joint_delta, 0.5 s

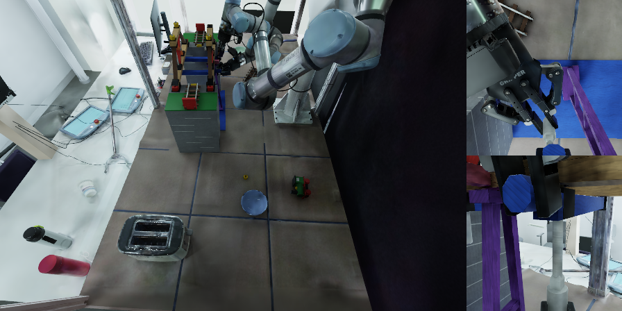R joints 23 -53 105 -216 -55 208, 549 -71 240, 83 53 -18, 54 -84 -1, 20. L joints -36 -162 -90 -65 -99 -251, 519 -67 350, 28 1 -96, -7 100 -1, 20. Camera 384 1118 1019, 2 -57 -82, -100 -5 1

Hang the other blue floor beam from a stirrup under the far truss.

R511514537448490503480 L500500500500500500480
